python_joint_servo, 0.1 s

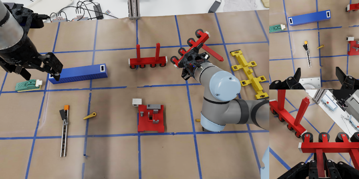R joints 88 -70 132 -199 -84 -47, 598 -235 136, 72 7 -69, 53 -69 49, 17. L joints -88 -83 -96 -95 92 6, 428 268 352, -7 3 -100, -6 -100 -2, 87. Camera 178 -25 797, 41 4 -91, -2 -100 -6
right.servo_j([1.536, -1.227, 2.299, -3.468, -1.474, -0.828])
right.gripper.move(0.017)
left.servo_j([-1.534, -1.445, -1.674, -1.658, 1.610, 0.098])
left.gripper.move(0.087)

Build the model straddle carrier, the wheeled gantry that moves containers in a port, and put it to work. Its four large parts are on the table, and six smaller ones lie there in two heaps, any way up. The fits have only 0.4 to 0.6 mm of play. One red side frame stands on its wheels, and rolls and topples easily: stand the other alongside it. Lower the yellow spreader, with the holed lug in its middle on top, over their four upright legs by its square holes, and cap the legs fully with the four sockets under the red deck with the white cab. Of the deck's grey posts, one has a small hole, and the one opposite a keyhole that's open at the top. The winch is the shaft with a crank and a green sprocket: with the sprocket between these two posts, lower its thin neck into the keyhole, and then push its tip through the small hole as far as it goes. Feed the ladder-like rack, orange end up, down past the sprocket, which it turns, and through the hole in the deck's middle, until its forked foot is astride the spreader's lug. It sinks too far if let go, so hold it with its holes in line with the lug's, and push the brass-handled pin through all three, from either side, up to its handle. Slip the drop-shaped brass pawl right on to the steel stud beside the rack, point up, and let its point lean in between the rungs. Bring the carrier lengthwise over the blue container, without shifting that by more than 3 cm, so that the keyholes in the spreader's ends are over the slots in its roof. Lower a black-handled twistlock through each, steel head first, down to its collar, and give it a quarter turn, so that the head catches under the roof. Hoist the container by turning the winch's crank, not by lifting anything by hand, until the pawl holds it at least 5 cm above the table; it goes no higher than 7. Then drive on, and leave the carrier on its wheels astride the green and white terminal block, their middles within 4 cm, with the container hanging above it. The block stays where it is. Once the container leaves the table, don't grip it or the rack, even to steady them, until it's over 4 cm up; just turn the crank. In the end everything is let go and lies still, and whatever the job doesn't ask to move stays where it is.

right.servo_j([1.620, -1.372, 2.332, -3.348, -1.540, -1.309])
right.gripper.move(0.000)
